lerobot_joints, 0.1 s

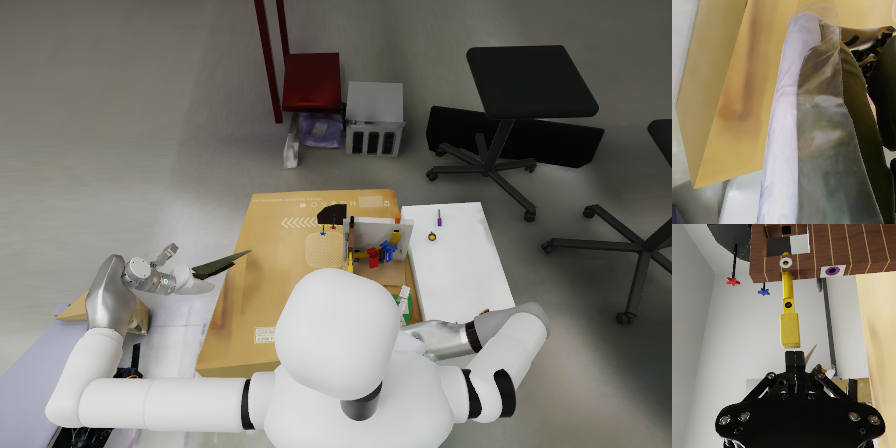R joints 53 41 -118 -110 38 -40 -59, 386 -13 159, 85 52 6, 0 12 -99, 0. L joints -38 85 55 -82 -31 0 -66, 384 417 113, 19 -48 -86, 19 -84 51, 70. Camera -160 33 1250, 56 -1 -83, -4 -100 -1
{"right_j1.pos": 52.6, "right_j2.pos": 41.4, "right_j3.pos": -118.3, "right_j4.pos": -109.5, "right_j5.pos": 37.9, "right_j6.pos": -40.4, "right_j7.pos": -59.2, "right_grip.pos": 0, "left_j1.pos": -37.6, "left_j2.pos": 84.7, "left_j3.pos": 54.5, "left_j4.pos": -82.0, "left_j5.pos": -31.4, "left_j6.pos": 0.4, "left_j7.pos": -66.0, "left_grip.pos": 100}

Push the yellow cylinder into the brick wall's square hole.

{"right_j1.pos": 52.7, "right_j2.pos": 41.3, "right_j3.pos": -118.1, "right_j4.pos": -109.5, "right_j5.pos": 38.1, "right_j6.pos": -40.4, "right_j7.pos": -59.2, "right_grip.pos": 0, "left_j1.pos": -37.6, "left_j2.pos": 84.7, "left_j3.pos": 54.5, "left_j4.pos": -82.0, "left_j5.pos": -31.4, "left_j6.pos": 0.4, "left_j7.pos": -66.0, "left_grip.pos": 100}
